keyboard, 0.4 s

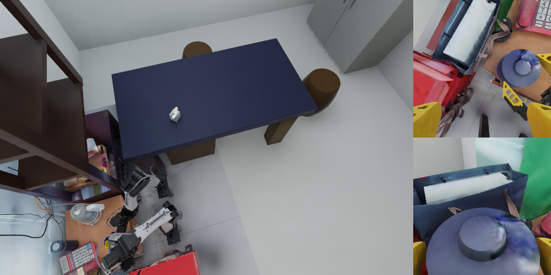R -517 1429 -57, -15 21 -97, -99 -2 15, 93. L -424 1250 -98, -38 86 -34, -67 0 75, 70. Camera 1568, 0 91 42, 100 0 0

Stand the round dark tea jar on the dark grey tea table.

R> x10
